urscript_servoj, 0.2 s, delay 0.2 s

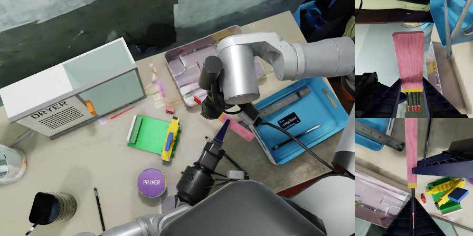R joints -67 -77 56 -124 -85 84 133, 317 -220 181, -2 0 -100, -36 93 0, 5. L joints -42 18 -92 -94 -80 41 65, 258 -233 158, 44 -90 0, 0 0 -100, 40. Camera 172 -11 982, 21 -13 -97, -53 -85 0
servoj([-1.1616, -1.3373, 0.9700, -2.1584, -1.4852, 1.4740, 2.3212]) # right
rq_move(243) # right
servoj([-0.7407, 0.3134, -1.6070, -1.6442, -1.3909, 0.7112, 1.1335]) # left
rq_move(157) # left

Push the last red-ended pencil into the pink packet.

servoj([-1.1506, -1.3593, 0.9670, -2.1864, -1.4873, 1.4653, 2.3307]) # right
rq_move(255) # right
servoj([-0.7459, 0.3177, -1.6075, -1.6458, -1.3930, 0.7036, 1.1241]) # left
rq_move(255) # left
